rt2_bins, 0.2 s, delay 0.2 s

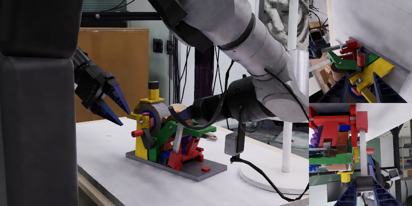R 259 -76 147, -26 87 -41, -96 -29 -1, 26. L 181 70 123, 38 -67 -64, -22 60 -77, 42. Camera -261 -909 385, 47 86 -21, 88 -48 0

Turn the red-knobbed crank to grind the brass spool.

0 128 128 128 128 128 128 255 129 126 126 128 128 128 148
